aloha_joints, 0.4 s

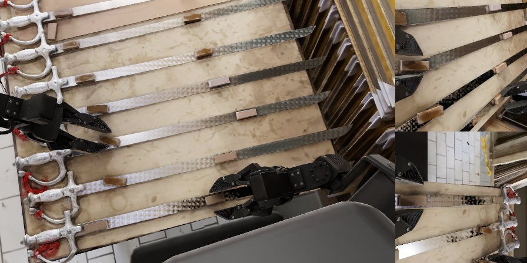R joints 27 -36 20 -134 18 24 60, 194 -22 27, -1 74 -67, 100 1 0, 40. L joints -38 53 -57 -76 15 -16 -75, 373 197 26, -24 -68 -69, -94 33 0, 32. Camera 151 32 802, 24 -5 -97, -21 -98 0
[-0.666, 0.925, -1.001, -1.325, 0.264, -0.288, -1.302, 0.29, 0.467, -0.621, 0.355, -2.344, 0.313, 0.428, 1.055, 0.37]

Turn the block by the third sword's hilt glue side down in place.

[-0.671, 0.923, -0.999, -1.323, 0.284, -0.259, -1.322, 0.00, 0.482, -0.630, 0.343, -2.343, 0.310, 0.389, 1.040, 0.37]
